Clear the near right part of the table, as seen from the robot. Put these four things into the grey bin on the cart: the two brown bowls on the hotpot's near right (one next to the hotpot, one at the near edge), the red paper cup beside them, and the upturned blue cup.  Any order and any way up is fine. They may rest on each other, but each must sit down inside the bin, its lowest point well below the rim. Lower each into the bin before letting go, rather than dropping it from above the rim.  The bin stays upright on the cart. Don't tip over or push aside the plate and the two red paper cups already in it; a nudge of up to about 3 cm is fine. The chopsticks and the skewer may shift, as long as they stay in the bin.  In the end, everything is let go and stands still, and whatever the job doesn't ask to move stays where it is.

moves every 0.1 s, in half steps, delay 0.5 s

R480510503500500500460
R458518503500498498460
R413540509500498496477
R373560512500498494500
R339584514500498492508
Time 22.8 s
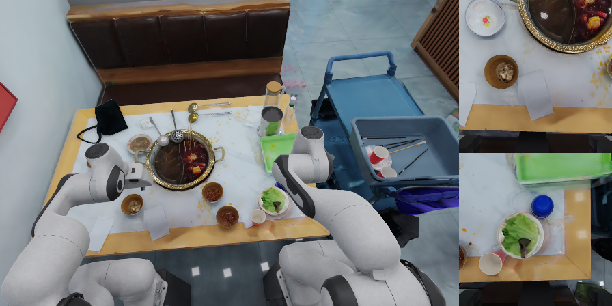C558 R566727363501600497600499507069e576639251 L402727349502600500599498512078e412640235

R323602515499496490500
R319610517497496488500
R316612521495496488500
R316608527495496486500
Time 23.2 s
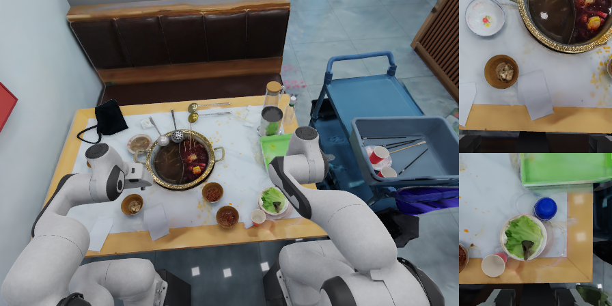C558 R555729364504600500599496510036e574638255 L402727349502600500599498512078e412640235

R316608533497494484500
R315612535497494486500
R313616534497494486500
R314620532495496488500
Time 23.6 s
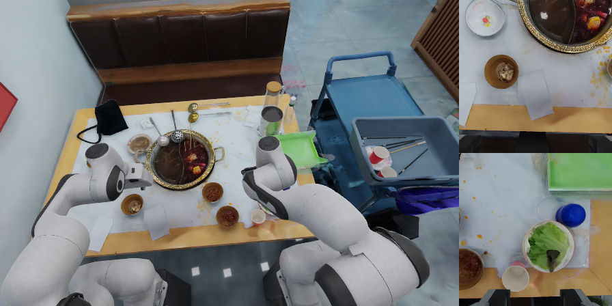C558 R529742365512599503598488513036e569635270 L402727349502600500599498512078e412640235

R314624530495496488500
R316626529495498486500
R320624529497498484500
R338616530497500484500
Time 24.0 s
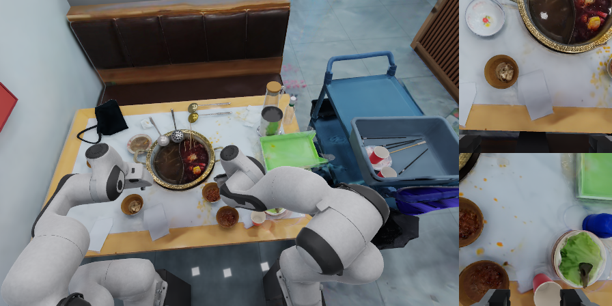C558 R507753367520598507596479517036e561635292 L402727349502600500599498512078e412640235

R356608531499500486500
R388590529501502488500
R414572527503502490500
R450548523502502492500
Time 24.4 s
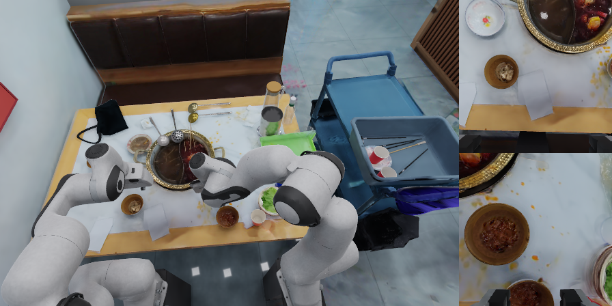C558 R477770370525597508594474522036e547647319 L402727349502600500599498512078e412640235

R475528518504502492500
R491516515504502494500
R497510512504502494500
R500510508504502494500
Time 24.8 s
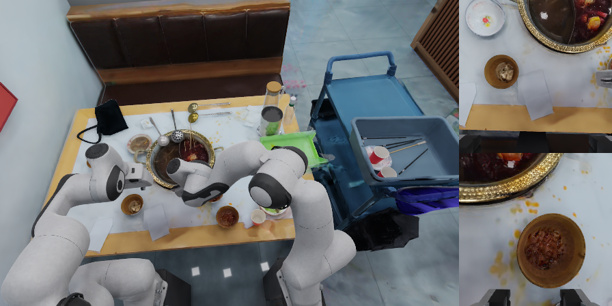C558 R461781371528596507593471523036e536659330 L402727349502600500599498512078e412640235

R500510506504502494500
R498512504504502494500
R496510502
R496508500
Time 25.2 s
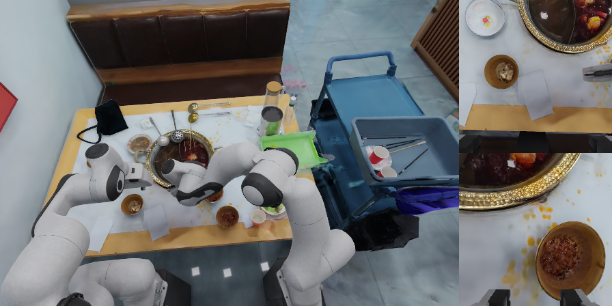C558 R458783373528596506593471523036e533664332 L402727349502600500599498512078e412640235

R498504502
hold
hold
hold
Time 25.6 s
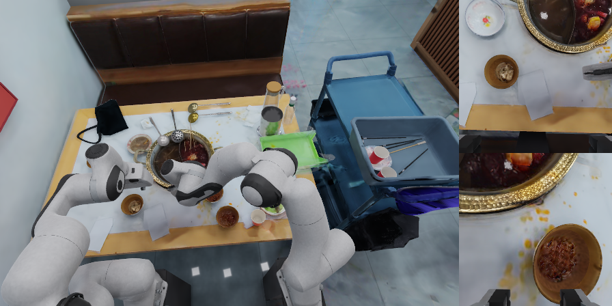C558 R458784373531595508592468522036e532664332 L402727349502600500599498512078e412640235

hold
hold
hold
hold
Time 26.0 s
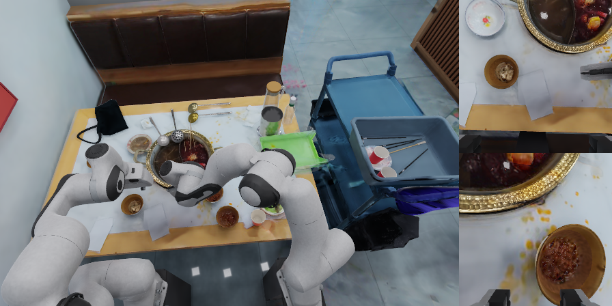C558 R458785374531595508592467522036e531665333 L402727349502600500599498512078e412640235

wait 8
R508520500
R516540501
R524572503
R530600506
R526604506
R520598505
R508566502
R498538500
